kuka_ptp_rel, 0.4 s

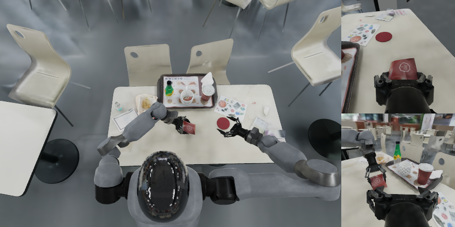R joints -83 -15 -7 104 71 32 -26, 381 -331 176, 57 68 -47, 77 -64 0, 101. L joints 37 -71 21 -83 5 26 64, 385 -143 33, -12 -70 -71, -98 17 0, 79. Camera -18 -14 1363, 36 0 -93, 1 -100 1

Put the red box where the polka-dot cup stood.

R: GRIP(101.8)
L: PTP_REL {A1 0.43, A2 -0.37, A3 0.26, A4 1.34, A5 0.19, A6 -1.27, A7 -0.61}
L: GRIP(73.0)
